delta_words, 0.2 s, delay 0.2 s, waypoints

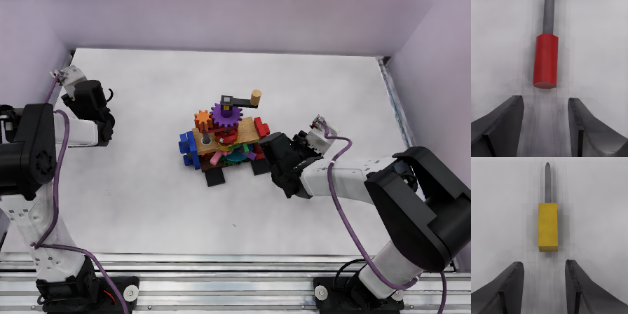R 228 666 361, 58 39 71, 78 0 -63, 26. L -434 669 509, -65 33 68, 72 0 69, 29. Camera 704, 3 89 46, 100 -3 0

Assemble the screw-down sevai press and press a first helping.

R right 8 down 3 away 7 tipnear 5 tipleft 3 open 1 L up 1 cw 1 close 1
